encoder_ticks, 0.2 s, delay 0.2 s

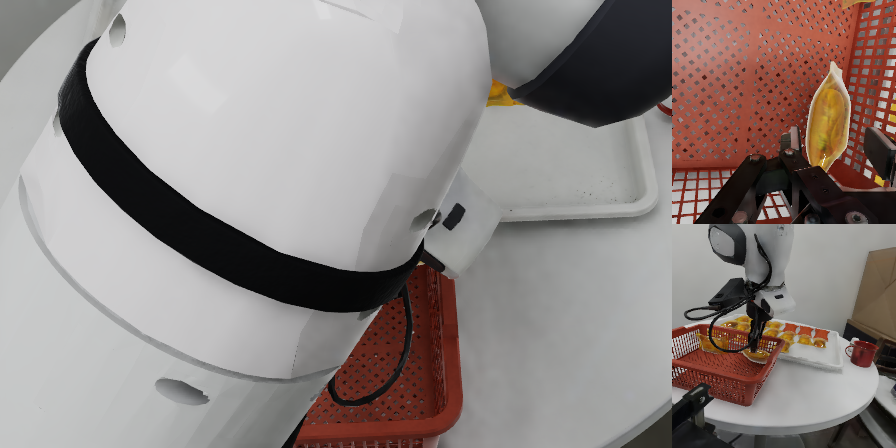R joints -50 42 48 -136 78 193 -24, 482 -29 89, 30 25 -92, 88 30 37, 53. Camera -97 -209 855, 61 21 -76, 19 -97 -12
1478,2527,2594,498,2939,4245,1770,53

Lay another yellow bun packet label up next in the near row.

1327,2670,2698,496,2810,4333,1838,53
